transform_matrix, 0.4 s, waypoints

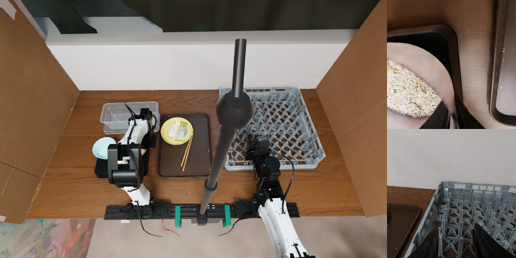R 270 -222 231, 99 12 -7, 12 -99 6, 33. L 293 281 96, -1 17 -99, -8 -98 -16, 4. Camera -140 43 1006, 51 0 -86, -1 -100 0
right matrix: 0.061 0.123 0.990 0.270 0.064 -0.991 0.119 -0.222 0.996 0.056 -0.069 0.231; gripper: 0.033
left matrix: 0.997 -0.078 -0.007 0.293 -0.076 -0.983 0.166 0.281 -0.020 -0.165 -0.986 0.096; gripper: 0.004

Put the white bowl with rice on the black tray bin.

right matrix: 0.061 0.123 0.990 0.270 0.064 -0.991 0.119 -0.222 0.996 0.056 -0.068 0.231
left matrix: 0.997 -0.081 0.000 0.293 -0.079 -0.981 0.179 0.287 -0.015 -0.179 -0.984 0.086; gripper: 0.000
